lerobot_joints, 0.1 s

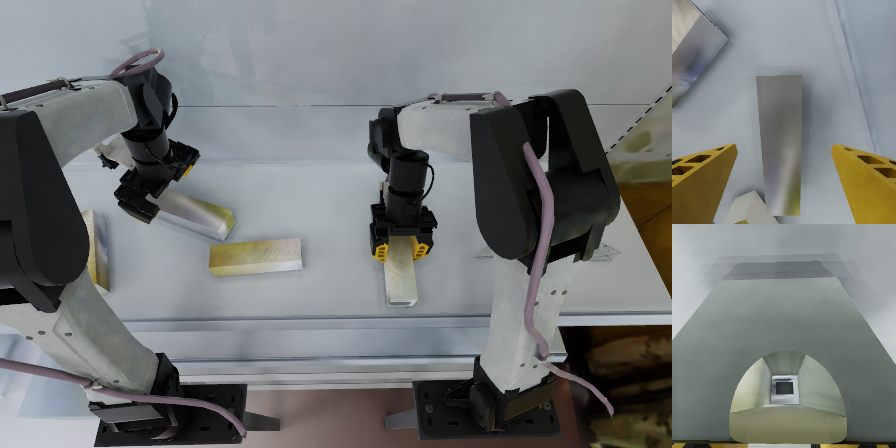R joints 18 118 79 -77 -9 17, 245 -124 34, -46 1 -89, 0 -100 -1, 44. L joints 4 107 77 -53 -13 -62, 363 300 70, 10 23 -97, 92 -39 0, 94. Camera -28 -2 620, 50 -2 -87, -2 -100 1
{"right_j1.pos": 18.5, "right_j2.pos": 117.9, "right_j3.pos": 78.6, "right_j4.pos": -76.5, "right_j5.pos": -8.8, "right_j6.pos": 16.6, "right_grip.pos": 47, "left_j1.pos": 4.2, "left_j2.pos": 107.0, "left_j3.pos": 76.8, "left_j4.pos": -53.2, "left_j5.pos": -12.6, "left_j6.pos": -62.0, "left_grip.pos": 99}

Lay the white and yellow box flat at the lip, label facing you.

{"right_j1.pos": 18.4, "right_j2.pos": 119.4, "right_j3.pos": 78.7, "right_j4.pos": -76.6, "right_j5.pos": -8.5, "right_j6.pos": 16.6, "right_grip.pos": 42, "left_j1.pos": 4.2, "left_j2.pos": 107.0, "left_j3.pos": 76.8, "left_j4.pos": -53.2, "left_j5.pos": -12.6, "left_j6.pos": -62.0, "left_grip.pos": 100}
